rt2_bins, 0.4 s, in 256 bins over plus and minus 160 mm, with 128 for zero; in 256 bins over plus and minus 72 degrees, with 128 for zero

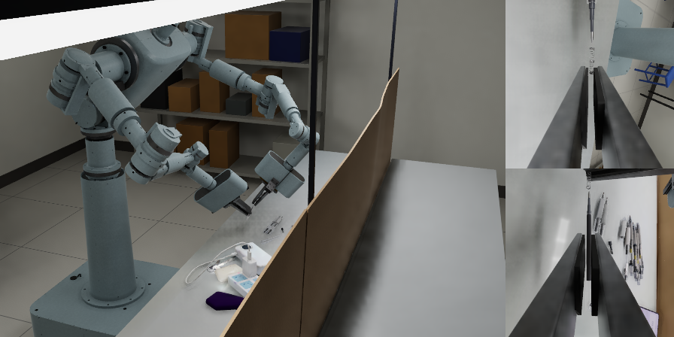R 383 -39 80, 45 58 -67, 77 13 63, 4. L 383 59 76, -61 -5 -79, -78 -12 62, 4. Camera 1001 -1676 867, -32 88 -34, 94 34 0

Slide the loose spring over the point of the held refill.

0 128 128 128 128 128 128 255 128 126 128 128 128 128 252
